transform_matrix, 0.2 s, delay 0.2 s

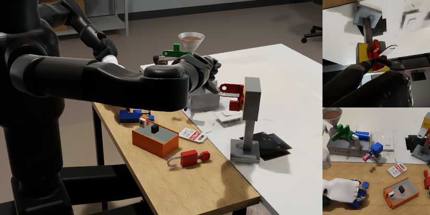R 504 -211 225, 71 -4 -71, 18 98 12, 0, tips 14 96 166, 13 117 184, 6 91 124, -9 97 116, -31 110 118. L 341 118 64, 43 -18 -88, -29 -95 5, 89, tips -15 72 164, -15 175 167, -3 111 116, 11 112 111, 34 113 109. Camera -107 -1126 768, 37 79 -48, 91 -42 0
right matrix: -0.684 0.179 0.707 0.504 0.209 0.977 -0.044 -0.211 -0.699 0.118 -0.705 0.225; gripper: 0.000; thumb: 0.014 0.096 0.166; index: 0.013 0.117 0.184; middle: 0.006 0.091 0.124; ring: -0.009 0.097 0.116; little: -0.031 0.110 0.118
left matrix: 0.852 -0.292 0.435 0.341 -0.235 -0.955 -0.182 0.118 0.468 0.053 -0.882 0.064; gripper: 0.089; thumb: -0.015 0.072 0.164; index: -0.015 0.175 0.167; middle: -0.003 0.111 0.116; ring: 0.011 0.112 0.111; little: 0.034 0.113 0.109

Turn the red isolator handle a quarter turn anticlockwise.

right matrix: -0.683 0.178 0.709 0.503 0.214 0.976 -0.038 -0.212 -0.698 0.126 -0.705 0.223
left matrix: 0.819 -0.348 0.457 0.343 -0.297 -0.937 -0.182 0.114 0.492 0.013 -0.871 0.053; gripper: 0.087; index: -0.015 0.176 0.167
